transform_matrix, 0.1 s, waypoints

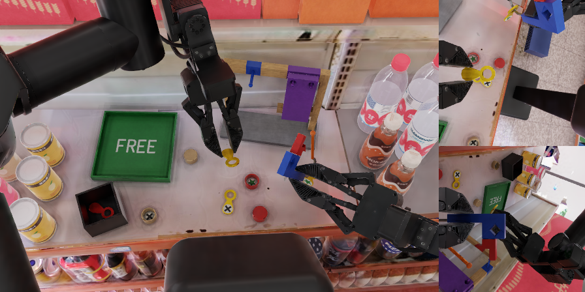R 316 -108 179, 56 79 -25, 78 -40 48, 14. L 393 20 149, -40 -19 -89, -33 94 -5, 21. Camera 1 -2 852, 49 4 -87, 2 -100 -4
right matrix: -0.278 0.783 0.557 0.316 0.466 -0.397 0.791 -0.108 0.840 0.479 -0.254 0.179; gripper: 0.014
left matrix: -0.852 -0.334 -0.403 0.393 -0.279 0.941 -0.191 0.020 0.443 -0.050 -0.895 0.149; gripper: 0.021

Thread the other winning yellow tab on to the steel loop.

right matrix: -0.281 0.787 0.550 0.316 0.470 -0.386 0.793 -0.108 0.837 0.481 -0.262 0.180; gripper: 0.000
left matrix: -0.489 -0.682 -0.544 0.397 -0.531 0.728 -0.434 -0.034 0.691 0.077 -0.718 0.233; gripper: 0.009
